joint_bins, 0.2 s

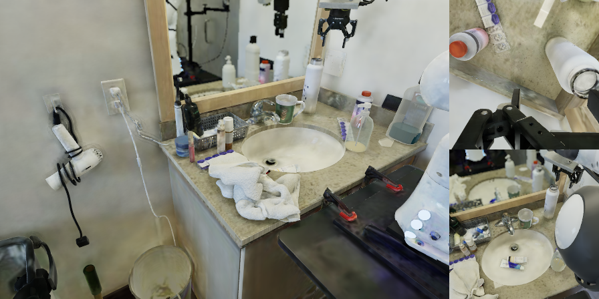R joints -49 32 27 -76 -17 107 42, 619 -363 309, 1 -5 -100, 91 42 -1, 75. Camera -100 629 505, 72 -46 -52, -54 -84 1

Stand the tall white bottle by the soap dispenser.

136 140 128 148 125 119 124 218
